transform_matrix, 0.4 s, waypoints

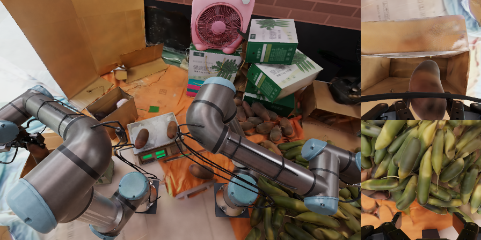R 22 -509 386, 0 0 -100, -100 9 0, 84. L 149 695 404, 1 -7 -100, -18 98 -7, 59. Camera -195 43 1211, 54 0 -84, 4 -100 2
right matrix: -0.086 -0.996 0.004 0.022 -0.996 0.086 -0.002 -0.509 0.002 -0.004 -1.000 0.386; gripper: 0.084
left matrix: -0.984 -0.176 0.006 0.149 -0.176 0.982 -0.069 0.695 0.006 -0.069 -0.998 0.404; gripper: 0.059

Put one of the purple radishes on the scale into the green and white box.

right matrix: -0.086 -0.996 0.004 0.022 -0.996 0.086 -0.001 -0.509 0.000 -0.004 -1.000 0.386; gripper: 0.085
left matrix: -0.984 -0.176 0.007 0.139 -0.176 0.982 -0.066 0.722 0.004 -0.066 -0.998 0.396; gripper: 0.018
